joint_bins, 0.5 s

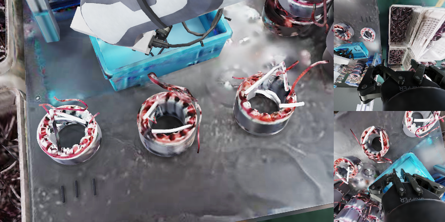R joints 18 13 9 -123 -6 135 68, 503 -51 143, 0 -4 -100, 61 79 -3, 23. L joints 1 -63 8 -160 5 126 4, 348 353 394, 47 0 -88, 2 100 1, 88. Camera -1 4 856, 44 -8 -89, -25 -97 -3

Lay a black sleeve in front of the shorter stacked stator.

121 147 120 149 127 125 132 68 128 128 128 128 128 128 128 255
